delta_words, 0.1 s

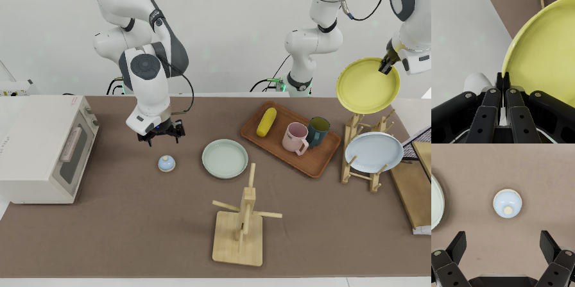R -163 718 528, -1 100 8, -99 0 -17, 87. L 544 486 687, 27 78 57, -50 62 -61, 4. Camera 881, 2 81 59, 100 -2 0

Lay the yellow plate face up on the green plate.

R tipaway 0 open 1 L left 51 down 15 near 10 tipnear 6 cw 2 tipleft 6 close 4
